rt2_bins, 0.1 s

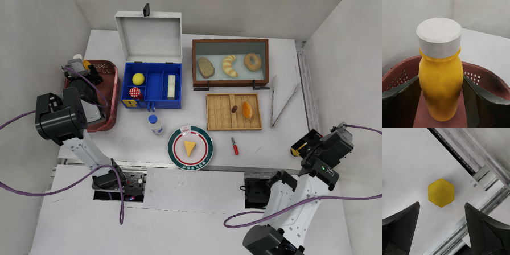R 149 -435 107, 51 -50 -70, -70 -72 0, 66. L 453 489 126, 93 38 3, 38 -93 0, 53. Camera -26 25 839, 31 0 -95, 5 -100 2

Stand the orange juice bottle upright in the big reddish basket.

0 128 128 128 128 128 128 60 128 128 124 128 129 128 114
